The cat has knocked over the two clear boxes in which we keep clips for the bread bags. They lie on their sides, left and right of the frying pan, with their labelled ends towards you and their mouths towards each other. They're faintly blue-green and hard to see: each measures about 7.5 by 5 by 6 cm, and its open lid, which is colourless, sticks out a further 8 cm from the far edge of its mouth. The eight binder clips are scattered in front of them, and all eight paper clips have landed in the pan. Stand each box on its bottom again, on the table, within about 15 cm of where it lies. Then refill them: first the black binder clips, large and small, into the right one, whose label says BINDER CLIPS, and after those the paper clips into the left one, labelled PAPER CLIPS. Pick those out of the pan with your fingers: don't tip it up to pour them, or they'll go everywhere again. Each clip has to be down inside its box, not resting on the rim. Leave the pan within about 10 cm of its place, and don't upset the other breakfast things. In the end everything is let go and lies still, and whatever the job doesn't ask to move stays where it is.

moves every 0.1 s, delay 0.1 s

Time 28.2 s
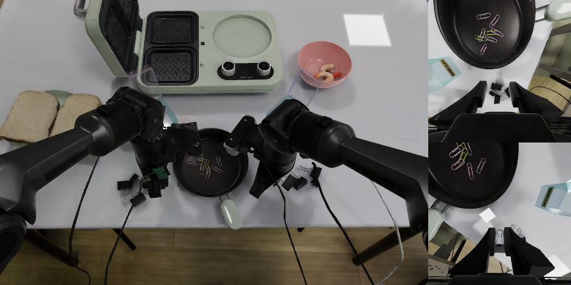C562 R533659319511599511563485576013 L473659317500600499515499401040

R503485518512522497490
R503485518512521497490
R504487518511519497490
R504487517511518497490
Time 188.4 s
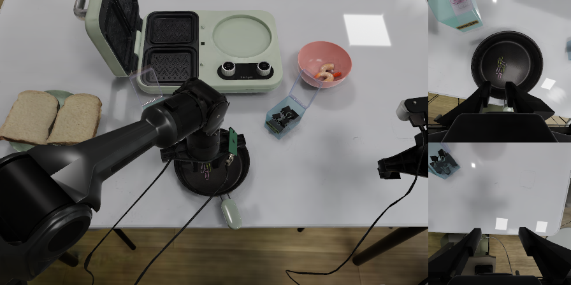C562 R589639312506597522599492510070 L497659320499600500597501523026

hold
hold
hold
hold
L502510498500507500490
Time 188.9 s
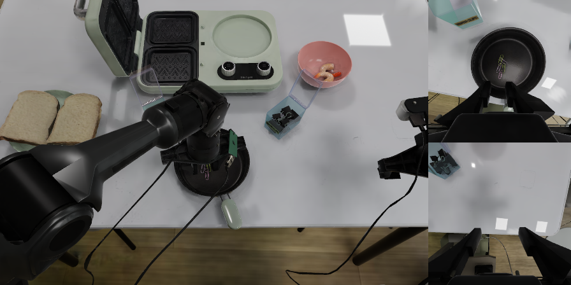C562 R589639312506597522599492510070 L497659320499600499597501523026

L504519497500513500490
L505521498501514500495
L506520501502509499500
L505516503502504498500
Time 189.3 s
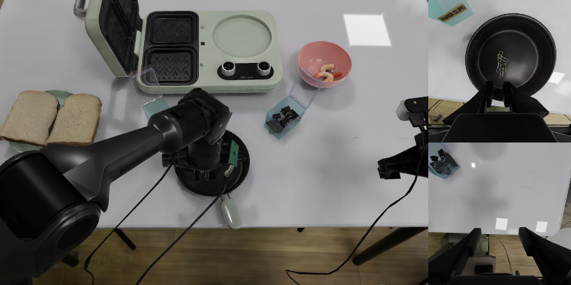C562 R589639312506597522599492510070 L497665318497600497599503510016

L503514503502502498500
L502512503
L503510504
L503506504
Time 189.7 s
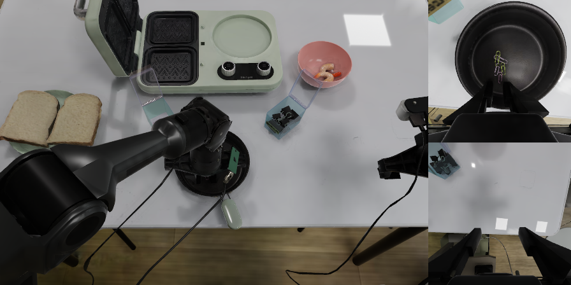C562 R589639312506597522599492510070 L497669318498600497600503509016

L503502504
L503500503
L503500503
L503500503
L502500503
L502503502
